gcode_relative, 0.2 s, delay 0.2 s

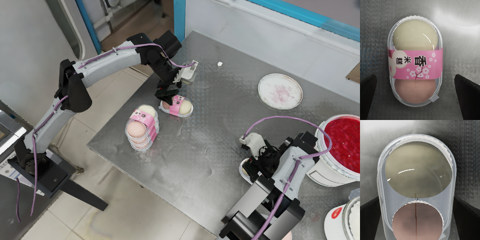R 413 -354 36, 7 41 -91, 98 -18 -1, 77. L 494 51 95, 11 -59 -80, -98 -21 2, 87. Camera 63 -255 823, 41 27 -87, 55 -83 0

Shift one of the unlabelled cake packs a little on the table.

T1 G91 G1 X-0.6 Y1.1 Z-0.8 A0.1 B0.1 C0.0 S87.0
